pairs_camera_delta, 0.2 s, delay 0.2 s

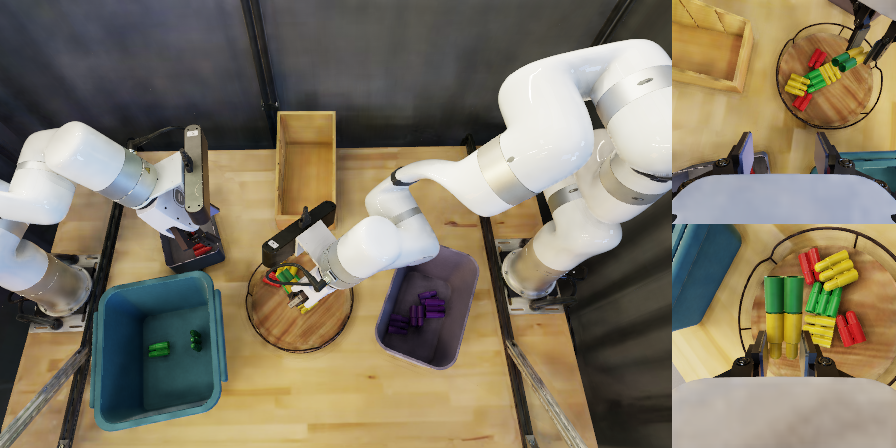R -70 140 867, -45 40 80, 63 -49 60, 28. L -239 4 835, 44 38 82, 17 86 -48, 59. Camera 991, -1 -43 -90

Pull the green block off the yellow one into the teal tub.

R: position x=+13 y=-18 z=-1 rotation rx=+18.8 ry=-22.0 rz=-23.9 grip=-28 | L: position x=+83 y=+67 z=-24 rotation rx=+4.0 ry=+12.8 rz=+0.6 grip=-6
